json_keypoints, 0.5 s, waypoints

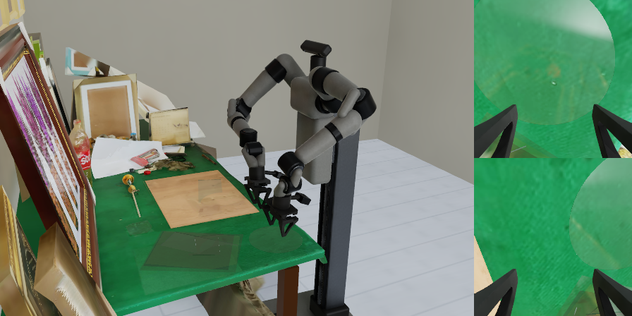R 311 208 84, 1 17 -98, 2 98 17, 66. L 305 369 65, 2 -15 -99, -21 97 -15, 68. Camera 901 1644 821, -31 -89 -34, -94 33 0
{"right": {"points": [309.5, 187.3, 202.3, 310.0, 165.8, 76.6, 312.0, 250.7, 91.7]}, "left": {"points": [302.6, 386.9, 184.1, 296.0, 411.3, 58.8, 314.5, 326.6, 72.1]}}

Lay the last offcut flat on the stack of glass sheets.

{"right": {"points": [339.3, 6.0, 208.5, 326.4, -27.0, 84.7, 361.9, 59.2, 93.4]}, "left": {"points": [345.9, 258.5, 189.2, 331.8, 277.4, 65.8, 369.5, 213.3, 74.3]}}
